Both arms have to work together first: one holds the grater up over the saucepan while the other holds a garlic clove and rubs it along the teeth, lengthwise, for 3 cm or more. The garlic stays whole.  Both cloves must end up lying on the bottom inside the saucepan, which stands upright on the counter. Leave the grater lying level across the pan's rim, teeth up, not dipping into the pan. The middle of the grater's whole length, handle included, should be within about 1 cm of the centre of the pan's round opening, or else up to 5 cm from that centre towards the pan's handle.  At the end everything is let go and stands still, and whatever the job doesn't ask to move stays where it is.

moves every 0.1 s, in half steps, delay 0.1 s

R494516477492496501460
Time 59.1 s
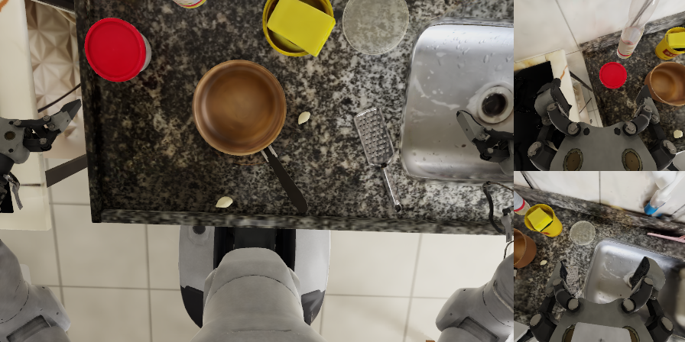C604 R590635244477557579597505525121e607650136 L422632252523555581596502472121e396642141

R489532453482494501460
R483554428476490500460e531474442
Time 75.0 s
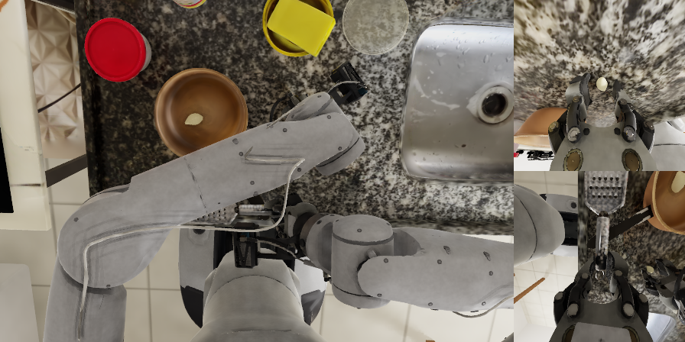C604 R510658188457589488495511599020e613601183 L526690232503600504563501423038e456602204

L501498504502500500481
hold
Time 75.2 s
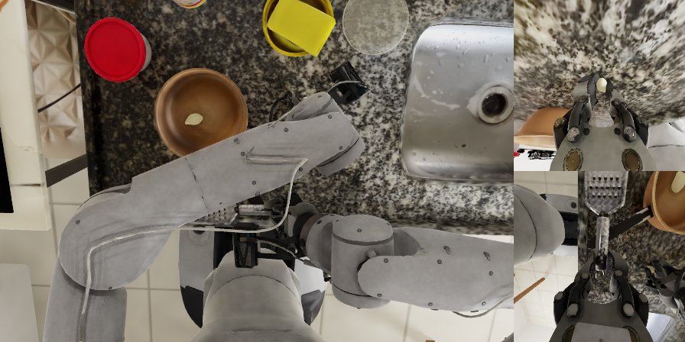C604 R510658188457589488495511599020e613601183 L525691232502600504563502423012e457601204

L500498502500500500495
L500498502500500500495
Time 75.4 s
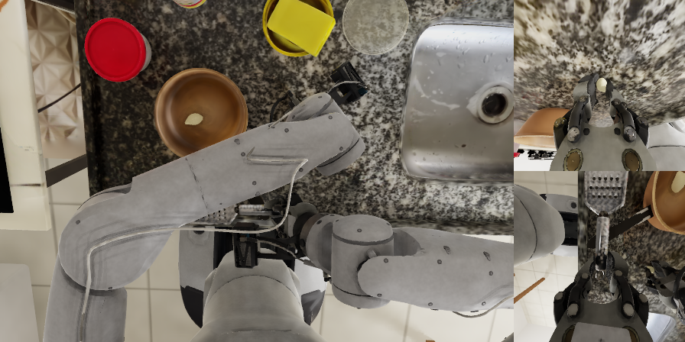C604 R510658188457589488495511599020e613601183 L526691232502600505563502423012e457601204

L484468501502508500490
L467438497504516497490
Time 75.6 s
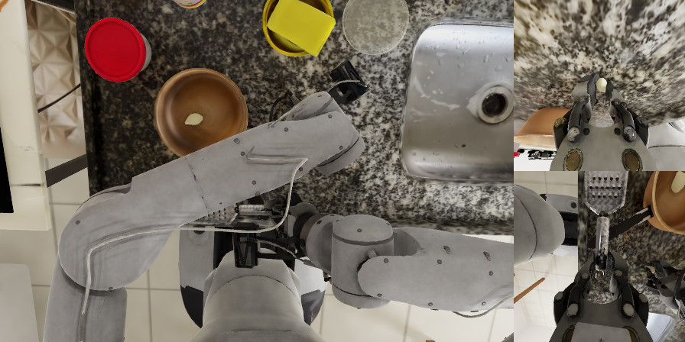C604 R510658188457589488495511599020e613601183 L525690232502600505563502422012e455600205

L430414503506522499490e413424516
L401408501504526501490e394416509
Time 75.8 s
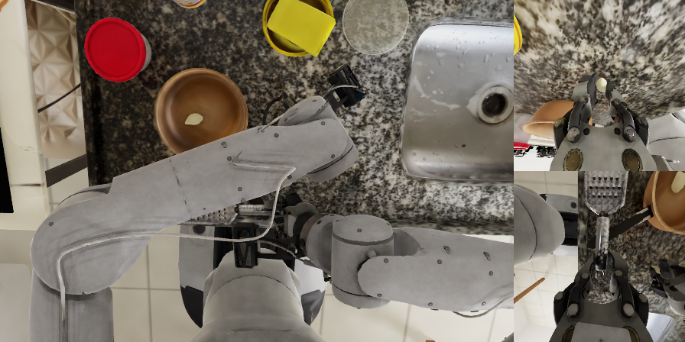C604 R510658188457589488495511599020e613601183 L521683231503600506557503418012e449595206

L376420509500520502490
L370434510498512502490
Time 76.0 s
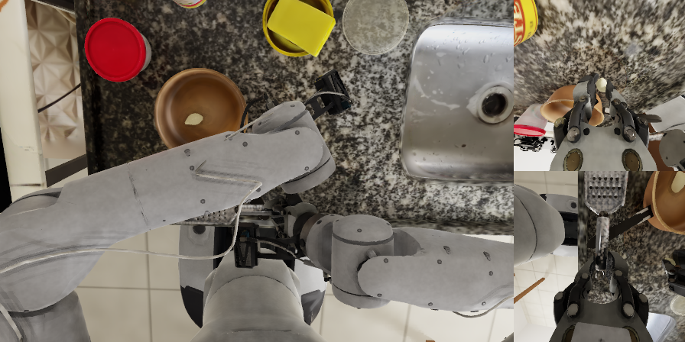C604 R510658188457589488495511599020e613601183 L510674231503600506549504413012e439587207

L372462512498508502490
L380482511498508500490
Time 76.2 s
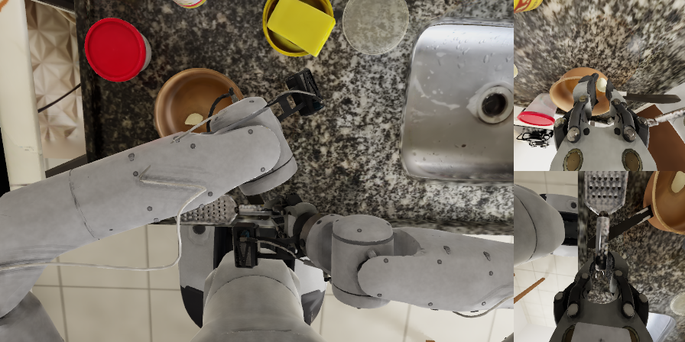C604 R510658188457589488495511599020e613601183 L497669232503600505546503411012e427583205

L406504507498506500490
L432514507500504500490
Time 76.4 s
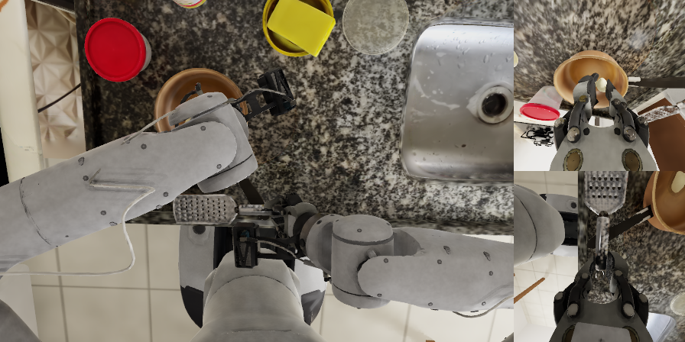C604 R510658188457589488495511599020e613601183 L486668233503600504543503410012e418581202

L468512501e478488489
L486506500e495488497
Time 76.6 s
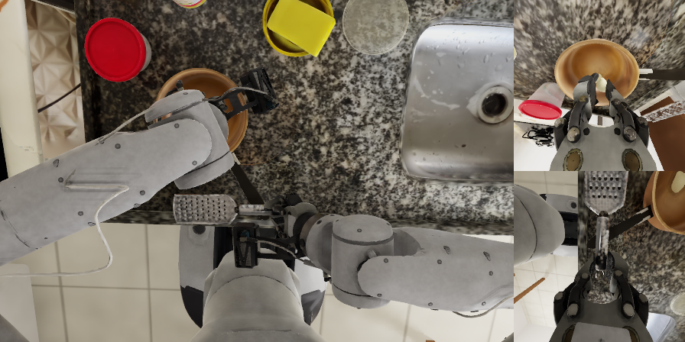C604 R510658188457589488495511599020e613601183 L481669234503600504542503409012e414581201

L498498500
hold
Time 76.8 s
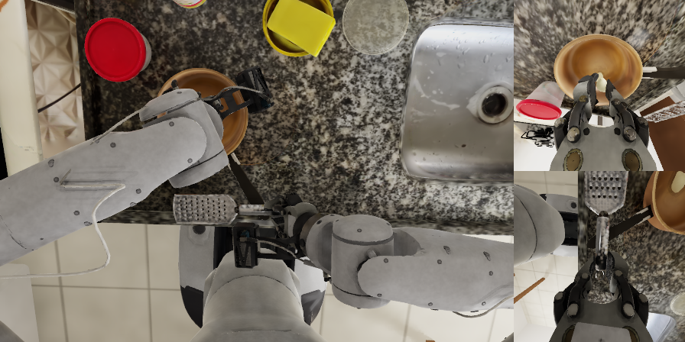C604 R510658188457589488495511599020e613601183 L480669234503600504542503409012e414580200

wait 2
L502532498
L502562500
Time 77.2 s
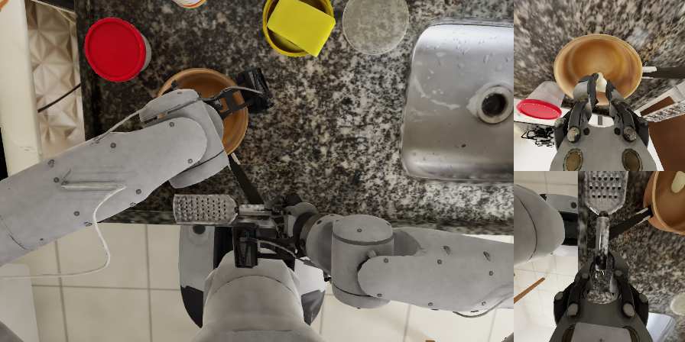C604 R510658188457589488495511599020e613601183 L480670234503600505541503409012e414580200

R500500500 L497584496
L497586496
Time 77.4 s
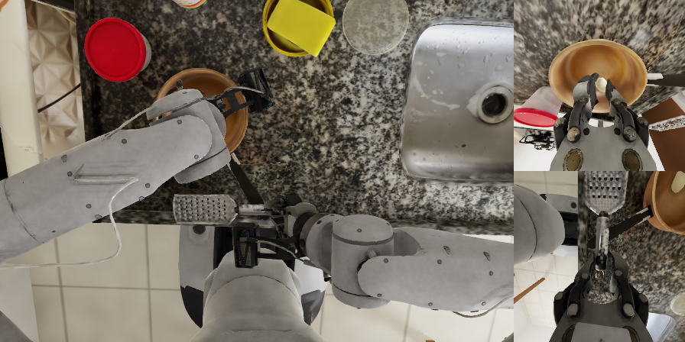C604 R510658188457589488495511599020e613601183 L480677234503600505541503409012e415583201

L497568494
R500500500 L497550496
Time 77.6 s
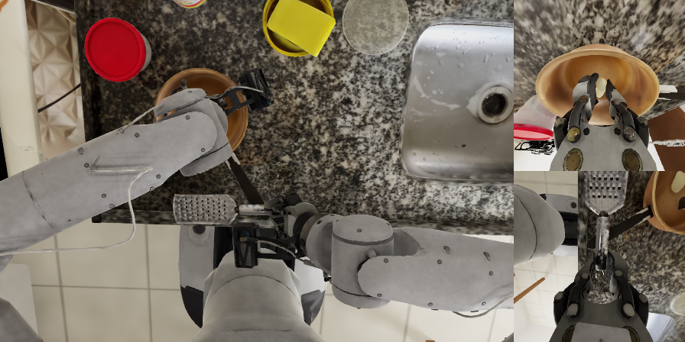C604 R510658188457589488495511599020e613601183 L480684234503600504541503409012e416587202

L498524500500498500522
L498510498500500500522
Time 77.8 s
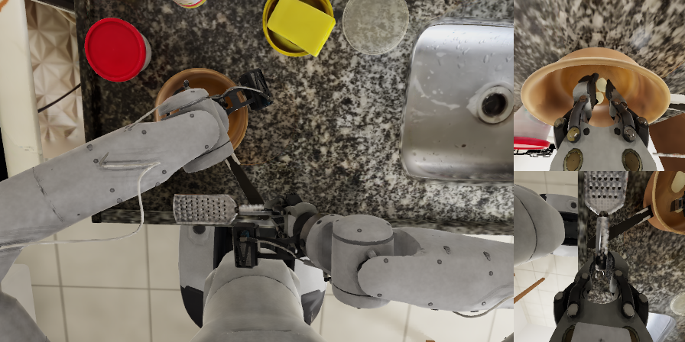C604 R510658188457589488495511599020e613601183 L480688234503600504541503409014e417589202

R500500500 L500502500500500500517
hold
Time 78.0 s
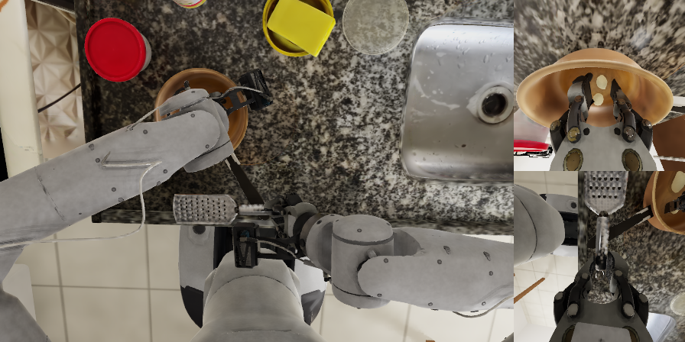C604 R510658188457589488495511599020e613601183 L480689234503600504541503409031e417589202

L486476498501500496500
L475450496503500491500
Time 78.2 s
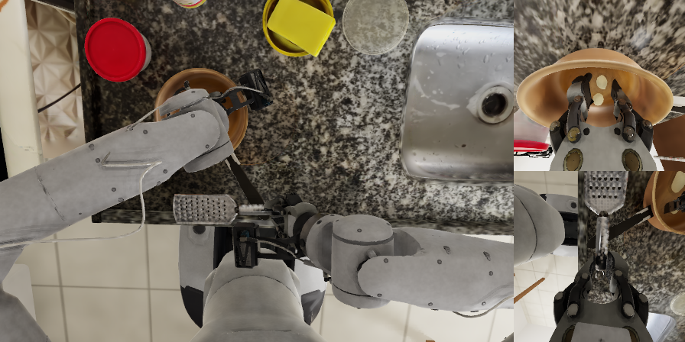C604 R510658188457589488495511599020e613601183 L480688233503600504541502409032e416588202

L447426498509500482500
L426418495514502475500e370480417
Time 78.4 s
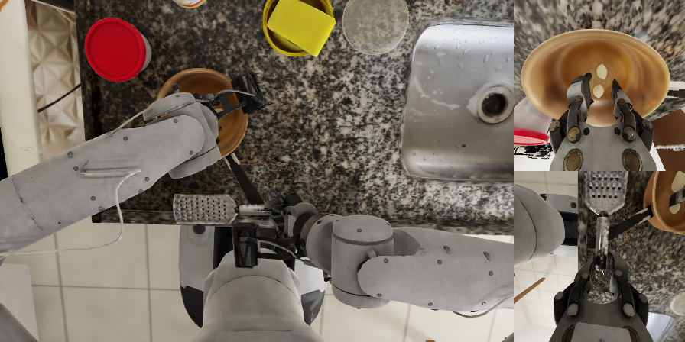C604 R510658188457589488495511599020e613601183 L476683233507600506541502409032e410586199

L404424493516500471500e354494383
L401432487515498467500
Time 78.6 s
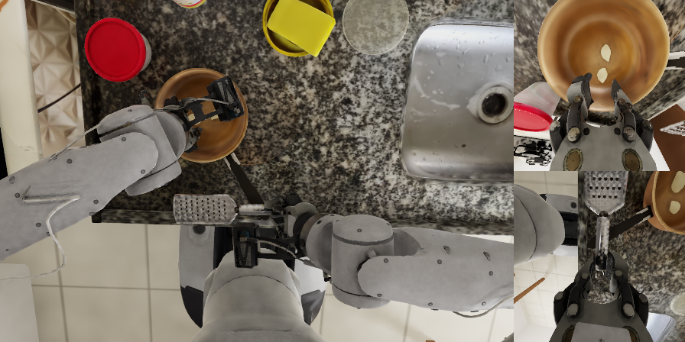C604 R510658188457589488495511599020e613601183 L468675232517598510539503408032e397584190

R485506535498506502490 L395436488513498466500
R472512567499510504490 L396434492511500468500
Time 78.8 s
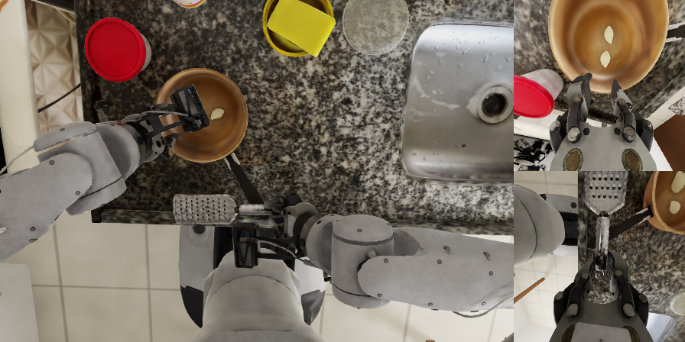C604 R509658189456589488496511599020e612601183 L458669230529595514539502408032e384584176

R455518602499516508490 L402444497510498474500
R446524620501520508490 L413452501508496476500
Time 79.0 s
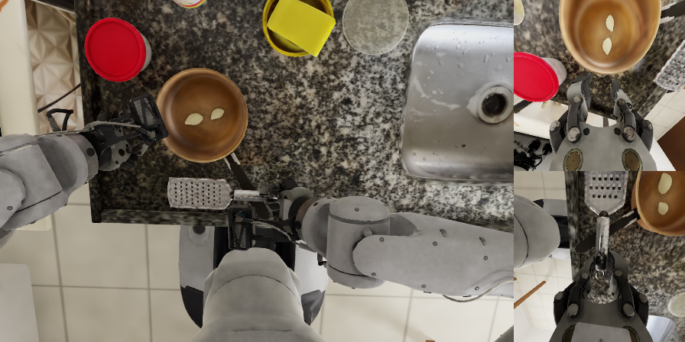C604 R506659197454588490500511599020e609602186 L448663229539591517538501408032e376584163

R448520621501522506490 L432468503507496483500
R450512609501522504490e440530534 L442478507508494489500
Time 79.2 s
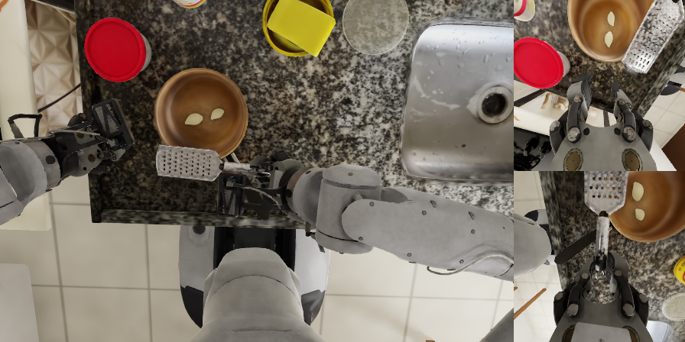C604 R501662210451587494507511599020e604604189 L441659228546587519538500408032e373585154

R460512583500516502490e449528524 L470488503505498495500
R469516558498512502490 L486494504
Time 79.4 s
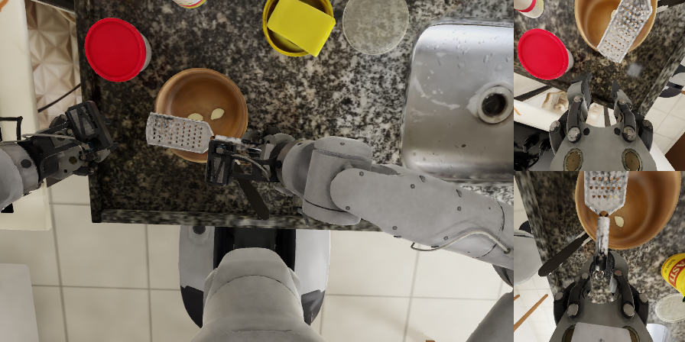C604 R497663220450587499515510598020e599606192 L436657229549585521540500408032e372585149

R484512527498506500490 L496496503
R491502509 L496498503
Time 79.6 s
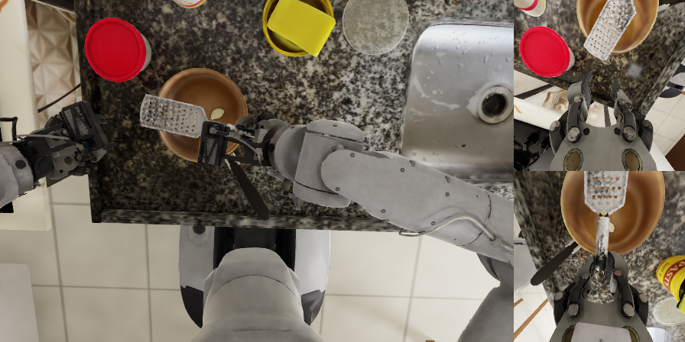C604 R495665225450587500518511598020e596608193 L436657229549585522540501408032e372586148

R496498501 L497498505
L498498502
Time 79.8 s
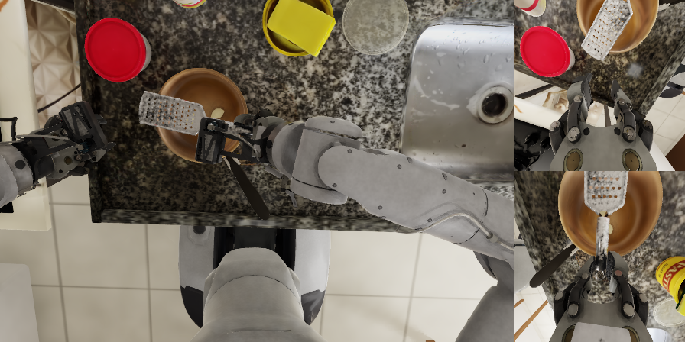C604 R494665226450587500519511598020e595608194 L435657229549585522540501408032e372586148

hold
hold
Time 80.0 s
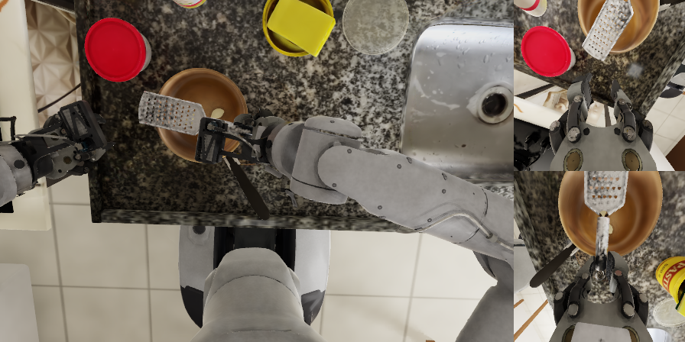C604 R494665226450587500519511598020e595608194 L435657229549585522540501408032e372586148

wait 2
R498512502
R499522504500498500490
R500526500
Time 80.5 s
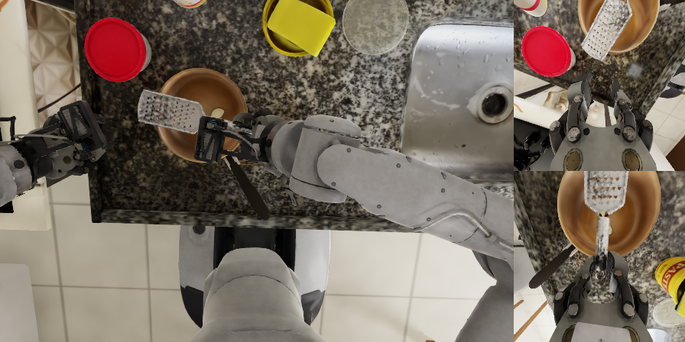C604 R494665226450586500519511598020e595608194 L435657229549585522540501408032e372586148

R500520498
R499512496500498500523
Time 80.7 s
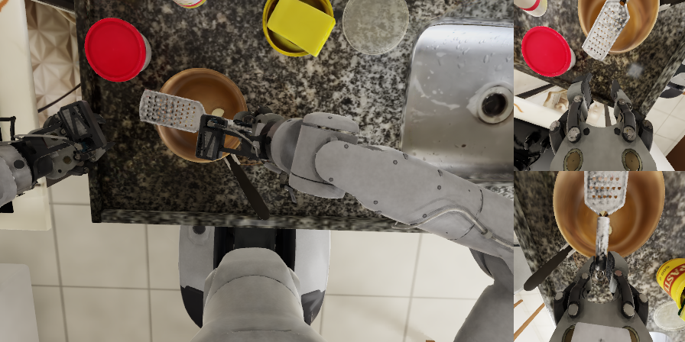C604 R494668226450587500518511598020e594609194 L435657229549585522540501408032e372586148

R499506496500498500523
R500504498500500500520
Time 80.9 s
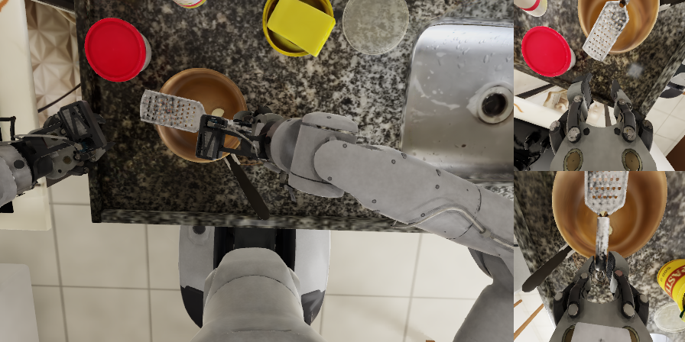C604 R494668226450586500518511598022e594609194 L435656229549585522540501408032e372586148

R502504498500500500505
R515480496
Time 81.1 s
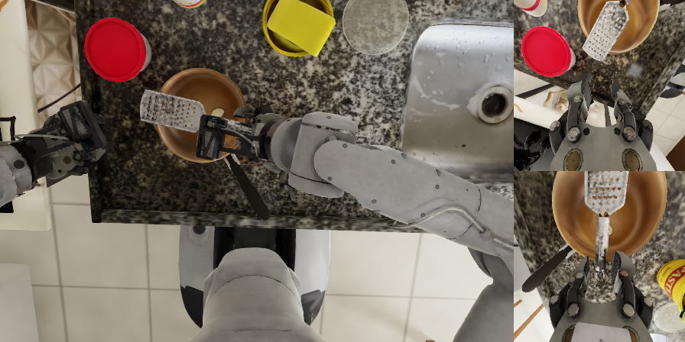C604 R493668226450586500518511598042e594609194 L435656229549585522540501408032e372586148

R532458495500502500500
R564438498
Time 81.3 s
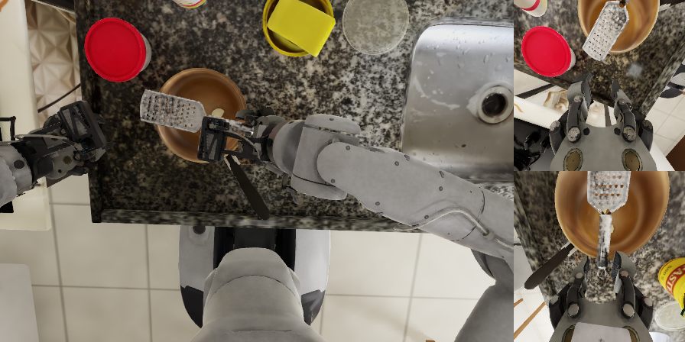C604 R495666225450587499518511598042e596608193 L435657229549585522540501408032e372586148

R588434494500504500500
R592440496e571484452
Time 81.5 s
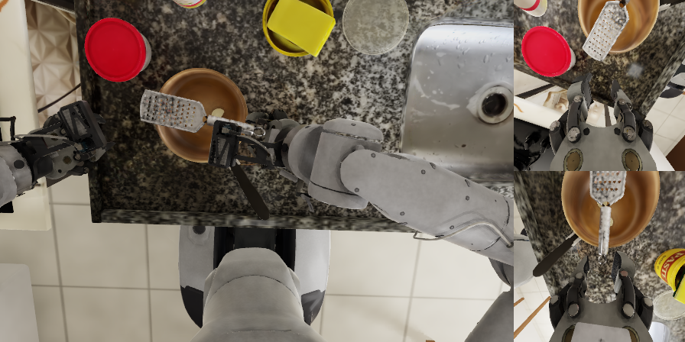C604 R502660224450586499518512598042e602606190 L435657229549585522540501408032e372586148

R582446495500500502500e563488452
R562460494
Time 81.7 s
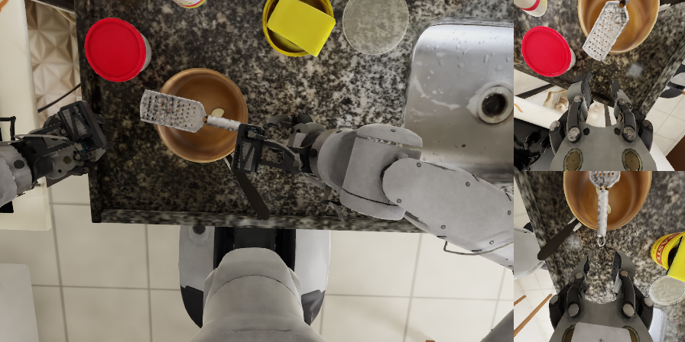C604 R510654224450586499519512598042e608604186 L435657229548585522540501408032e372586148

R550470498503500504500
R526482498
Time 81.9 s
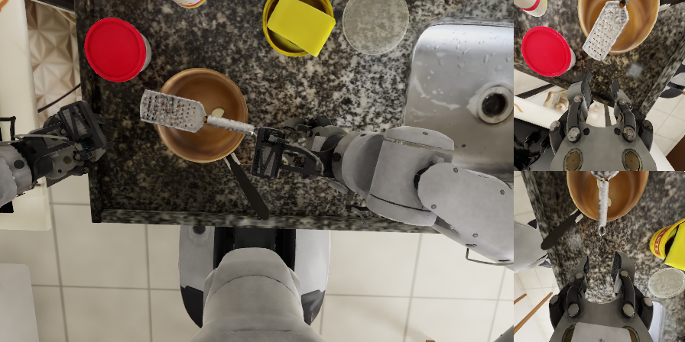C604 R516650223449586499518512598042e612603183 L435657229548585522540501408032e372586148

R510494500
hold
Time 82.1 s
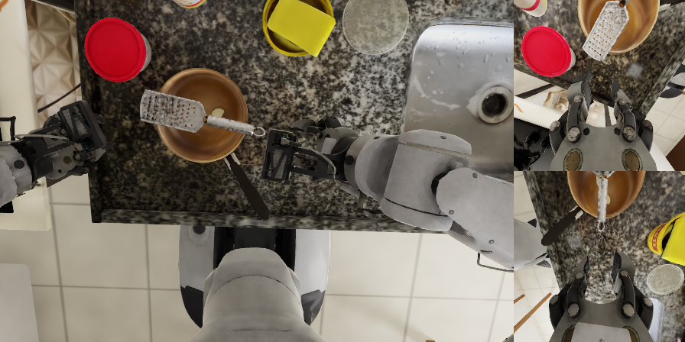C604 R518649223448585500518512598042e614602181 L435657229548585522540501408032e372586148

hold
hold
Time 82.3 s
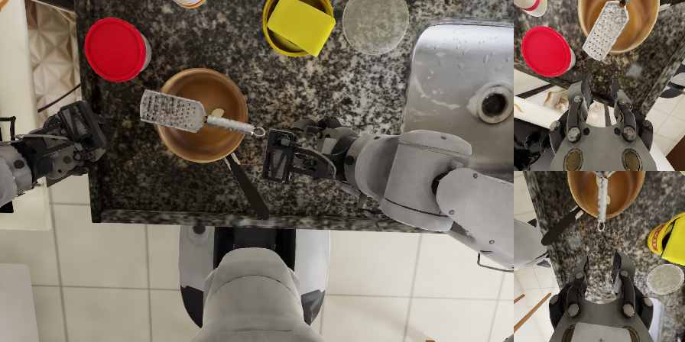C604 R518649223448585500518512598042e615602181 L435657229548585522540501408032e372586148

hold
hold
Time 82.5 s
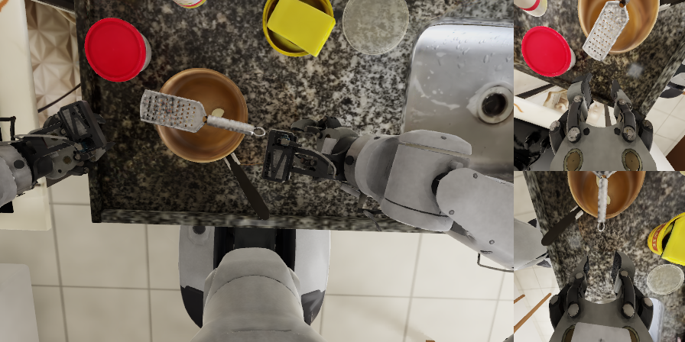C604 R518649223448585500518512598042e615602181 L435656229548585522540501408032e372586148

hold
hold
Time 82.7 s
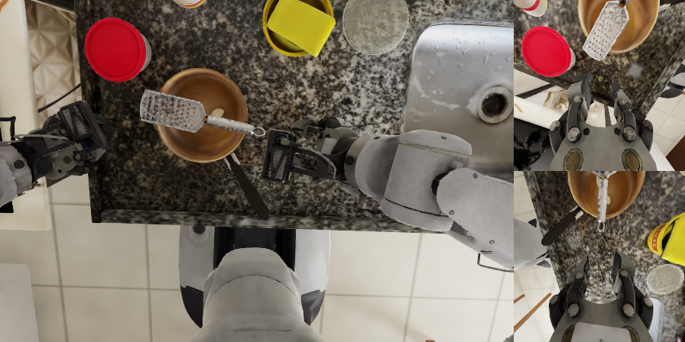C604 R518649223448585500518511598042e615602181 L435656229548585522540501408032e372586148

hold
hold
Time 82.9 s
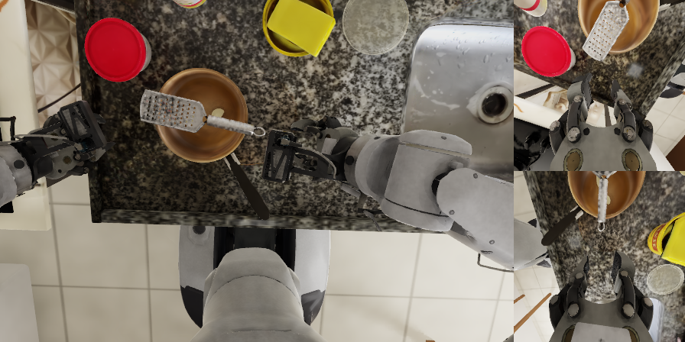C604 R518649223448585500518511598042e615602181 L435656229548585522540501408032e372586148

hold
hold
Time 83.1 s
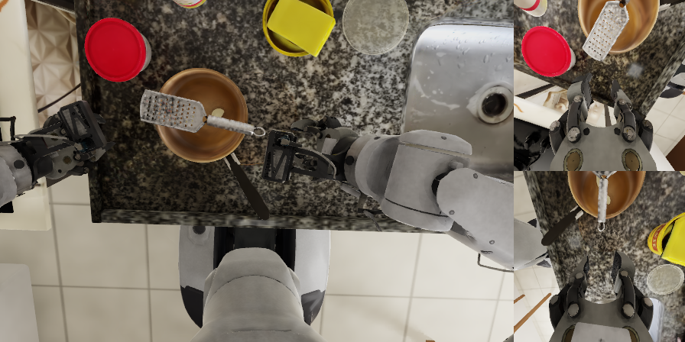C604 R518649223448585500518511598042e615602181 L435656229548585522540501408032e372586148

hold
hold
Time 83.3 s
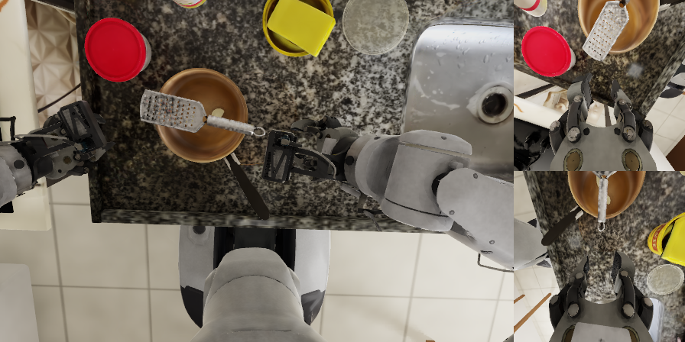C604 R518649223448585500518511598042e615602181 L435656229548585522540501408032e372586148

done
